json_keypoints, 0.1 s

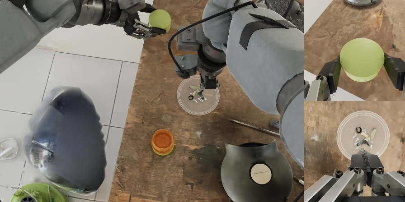R 560 -238 80, 0 0 -100, 99 14 0, 4. L 708 -113 107, 31 -70 -64, -92 -40 0, 55. Camera 202 -161 960, 33 4 -94, 13 -99 0
{"right": {"points": [560.4, -238.7, 200.3, 548.2, -239.8, 80.3, 572.0, -236.5, 80.2]}, "left": {"points": [670.7, -29.2, 183.5, 673.5, -128.5, 106.6, 742.1, -98.4, 106.6]}}

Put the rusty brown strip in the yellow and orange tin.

{"right": {"points": [556.8, -233.4, 200.7, 546.5, -234.6, 80.8, 566.3, -231.8, 80.7]}, "left": {"points": [671.0, -29.0, 183.7, 679.0, -126.0, 106.7, 736.9, -100.6, 106.7]}}
